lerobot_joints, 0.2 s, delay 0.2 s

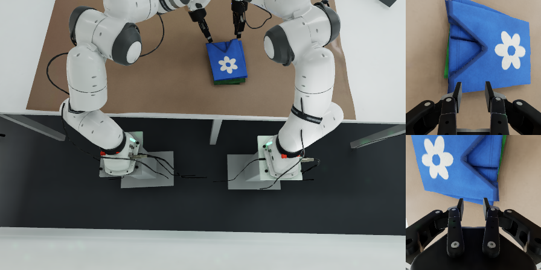R joints 32 31 -14 -85 11 92 -84, 532 -175 94, -43 -7 -90, 88 16 -44, 37. L joints -39 29 5 -93 -38 113 62, 507 -34 88, -33 -44 -84, -88 -16 44, 36. Camera -266 -4 1055, 27 -1 -96, 2 -100 1
{"right_j1.pos": 31.6, "right_j2.pos": 31.2, "right_j3.pos": -14.2, "right_j4.pos": -85.4, "right_j5.pos": 10.7, "right_j6.pos": 91.7, "right_j7.pos": -83.6, "right_grip.pos": 42, "left_j1.pos": -38.6, "left_j2.pos": 28.8, "left_j3.pos": 5.3, "left_j4.pos": -93.2, "left_j5.pos": -38.4, "left_j6.pos": 113.0, "left_j7.pos": 62.3, "left_grip.pos": 41}

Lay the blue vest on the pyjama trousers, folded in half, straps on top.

{"right_j1.pos": 29.7, "right_j2.pos": 35.7, "right_j3.pos": -14.2, "right_j4.pos": -71.1, "right_j5.pos": 10.9, "right_j6.pos": 82.0, "right_j7.pos": -83.2, "right_grip.pos": 42, "left_j1.pos": -37.0, "left_j2.pos": 27.8, "left_j3.pos": 7.7, "left_j4.pos": -88.1, "left_j5.pos": -36.8, "left_j6.pos": 105.8, "left_j7.pos": 61.5, "left_grip.pos": 42}
